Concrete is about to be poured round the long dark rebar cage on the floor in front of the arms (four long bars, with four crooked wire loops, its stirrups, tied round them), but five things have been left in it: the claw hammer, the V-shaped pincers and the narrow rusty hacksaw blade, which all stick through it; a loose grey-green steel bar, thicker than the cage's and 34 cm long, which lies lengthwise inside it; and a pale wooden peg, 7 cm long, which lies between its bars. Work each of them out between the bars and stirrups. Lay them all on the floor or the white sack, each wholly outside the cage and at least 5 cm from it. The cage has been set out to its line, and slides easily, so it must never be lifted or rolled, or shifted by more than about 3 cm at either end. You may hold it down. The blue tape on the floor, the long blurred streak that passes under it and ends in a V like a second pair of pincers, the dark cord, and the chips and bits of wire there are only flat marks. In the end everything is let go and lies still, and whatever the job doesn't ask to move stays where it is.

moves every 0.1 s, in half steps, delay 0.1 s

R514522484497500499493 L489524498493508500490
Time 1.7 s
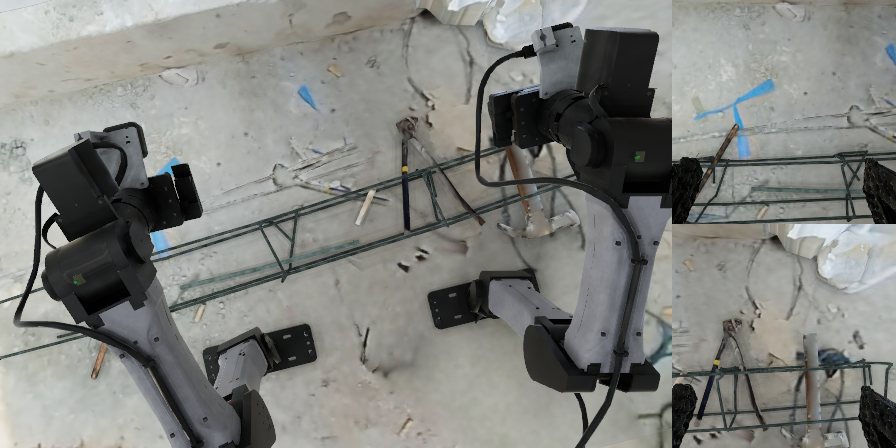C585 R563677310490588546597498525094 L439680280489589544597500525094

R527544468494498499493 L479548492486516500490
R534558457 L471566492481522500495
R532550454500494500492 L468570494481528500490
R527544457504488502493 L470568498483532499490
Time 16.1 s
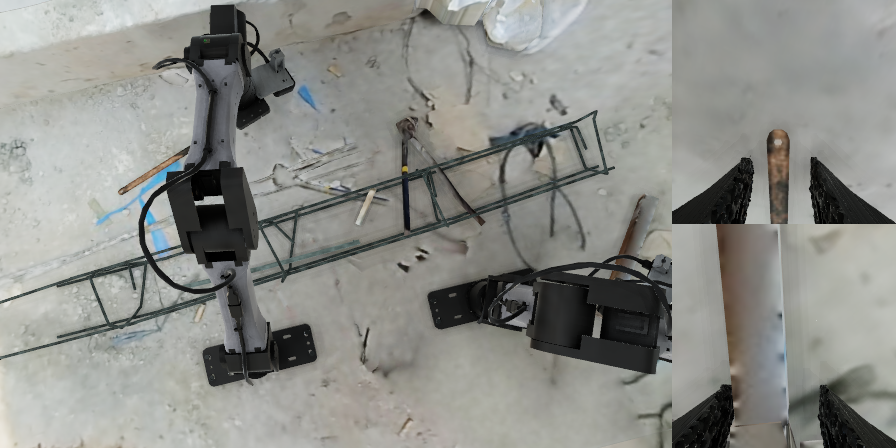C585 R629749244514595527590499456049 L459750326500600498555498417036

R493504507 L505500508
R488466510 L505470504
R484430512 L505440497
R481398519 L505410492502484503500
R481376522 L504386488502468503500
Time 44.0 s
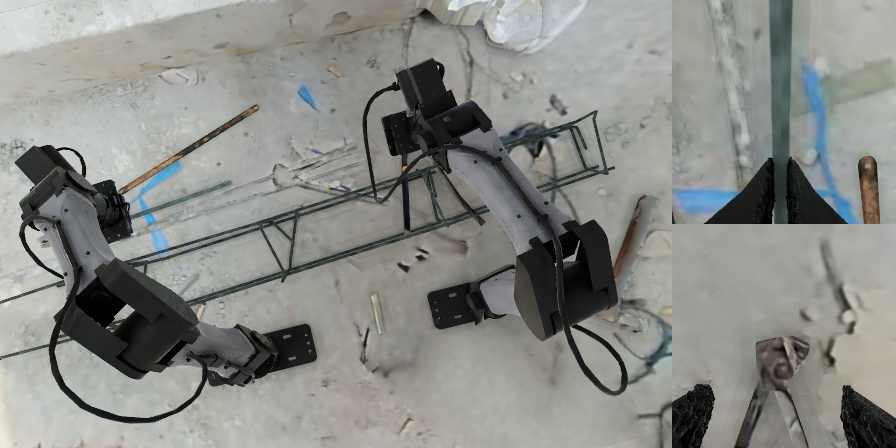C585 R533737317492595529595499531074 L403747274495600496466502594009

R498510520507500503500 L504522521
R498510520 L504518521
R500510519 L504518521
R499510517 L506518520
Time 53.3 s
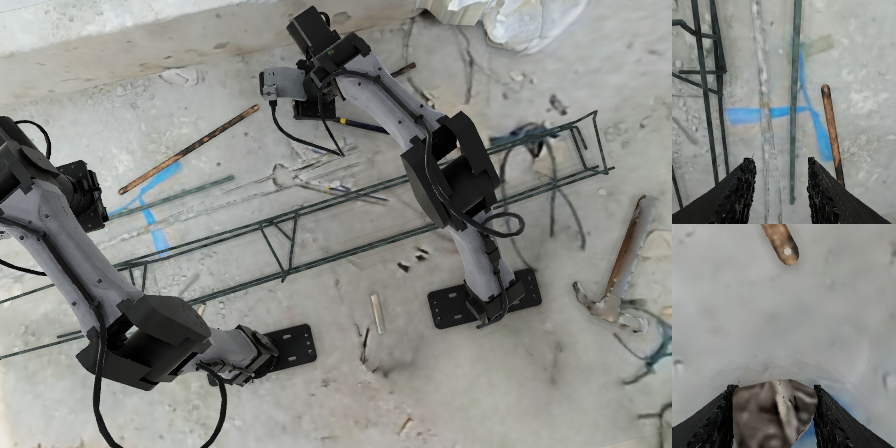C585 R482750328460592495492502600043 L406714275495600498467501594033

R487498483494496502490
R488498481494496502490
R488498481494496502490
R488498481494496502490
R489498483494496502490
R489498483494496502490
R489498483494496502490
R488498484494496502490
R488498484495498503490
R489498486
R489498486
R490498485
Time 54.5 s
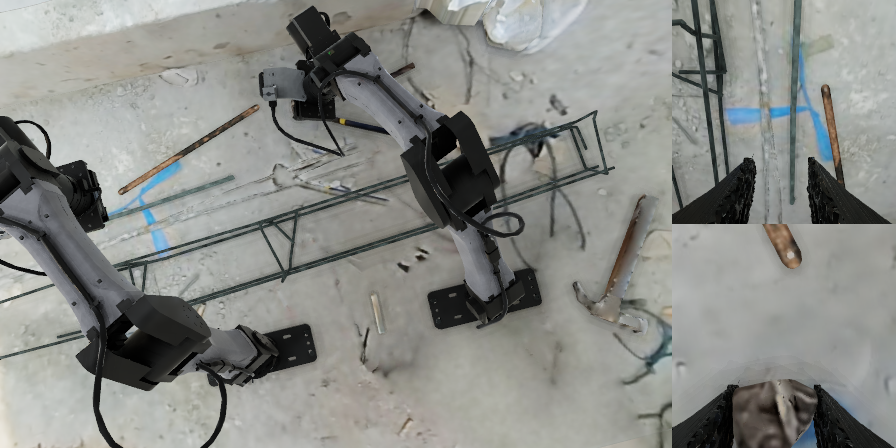C585 R481750328459591495492502600043 L406714275495600498467501594033

R490498485
R490498485
R490498485
R490498485
R491498486
R494498487
R496498490
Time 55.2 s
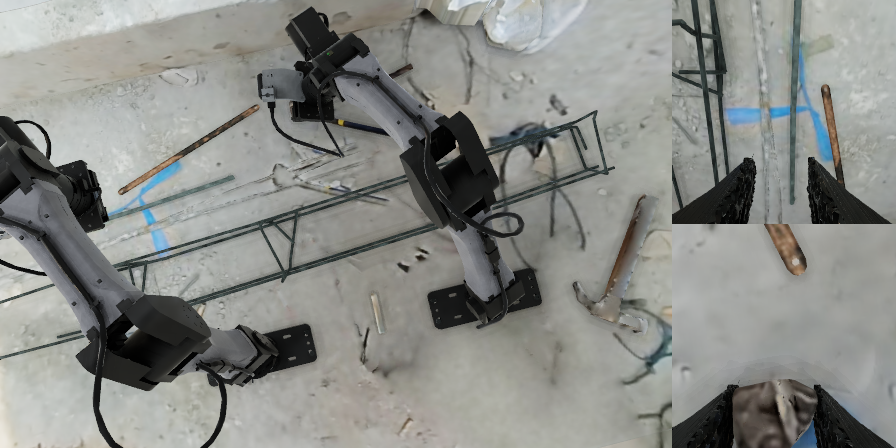C585 R481750327459591494491503600043 L406714275495600498467501594033

R497498492
R497498492
R497494492497488499490
R497488492497476499490
R494494494497470499490
R497500492497468499490
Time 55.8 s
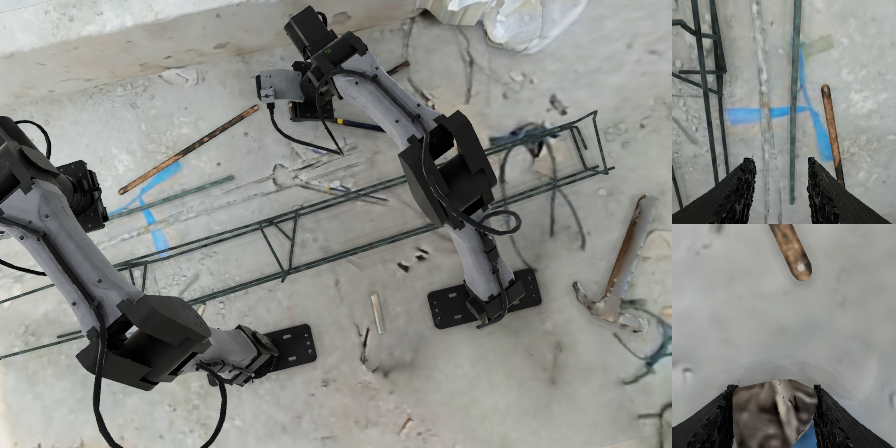C585 R480750327458591492486503599043 L406714275495600498467501594033

R504500491497476499524
R508500490496484498524
R510500489495492496521
R508500495495496496500
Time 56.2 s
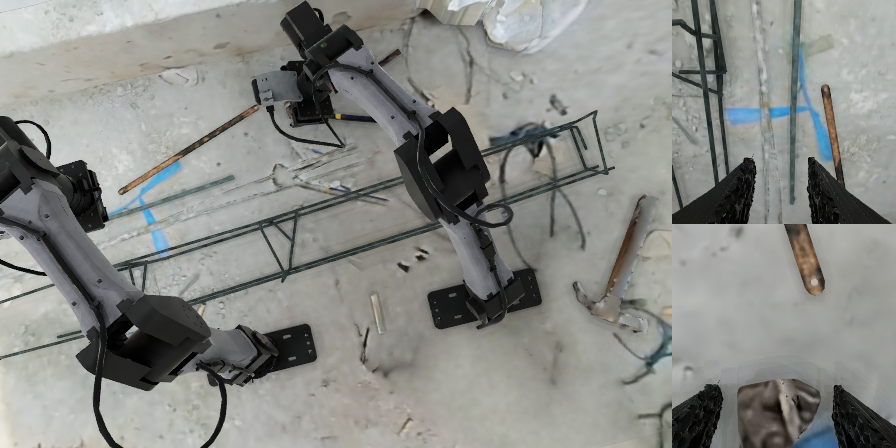C585 R479750327459590488475502597065 L406714275495600498467501594033

R507500496495498496500
R507500496
R518456491
R526414486
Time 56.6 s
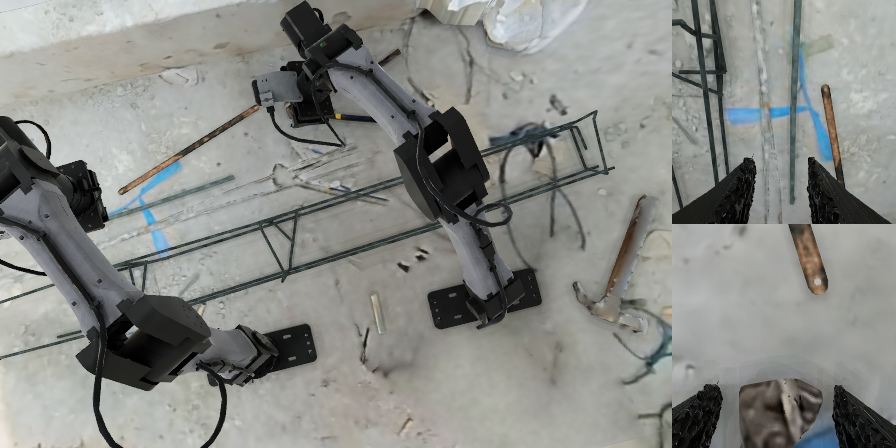C585 R479750327459590487474502597065 L406714275495600498467501594033

R538376478
R543342475
R537360479
R546358471
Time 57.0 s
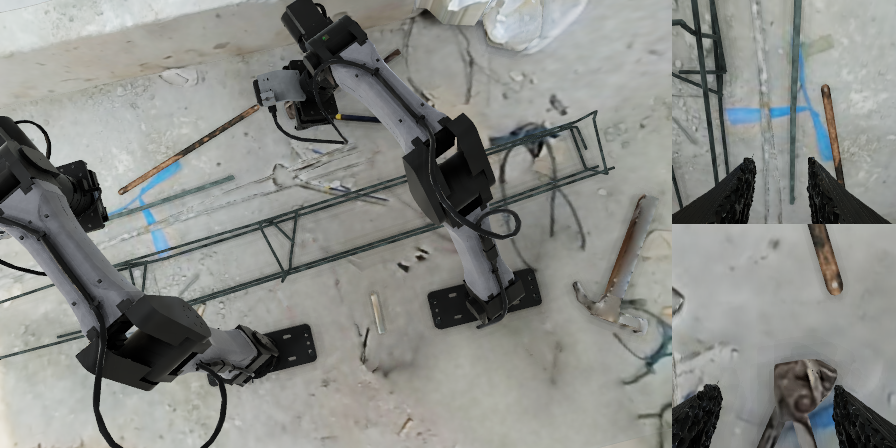C585 R481740324461591484473505596065 L406714275495600498467501594033

R558368456
R570364439
R578356429
R565394442
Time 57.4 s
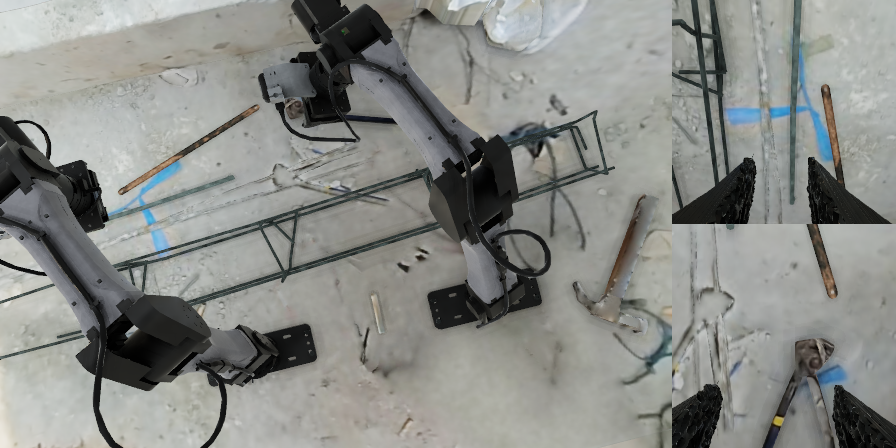C585 R486725320460591486473503596065 L406714275495600498467501594033

R547438458
R533476474493500497500
R526490481492500495500
R522490486
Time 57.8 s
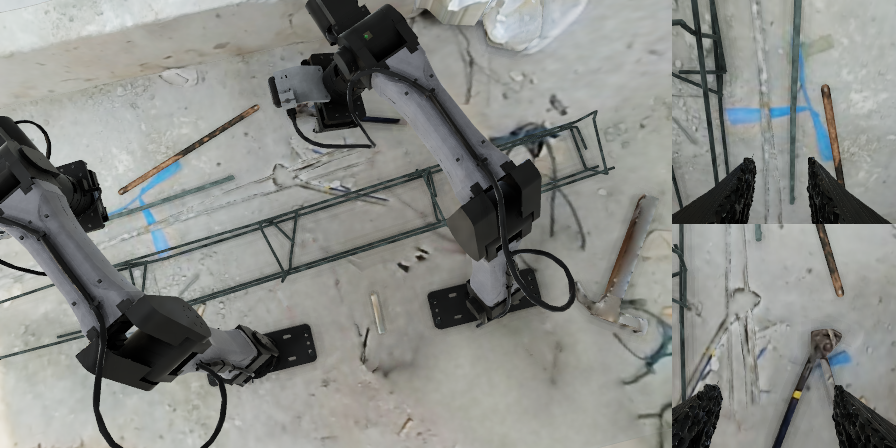C585 R491713315459590487472502596065 L406714275495600498467501594033

R520486487
R520486490
R518486491
R518486491
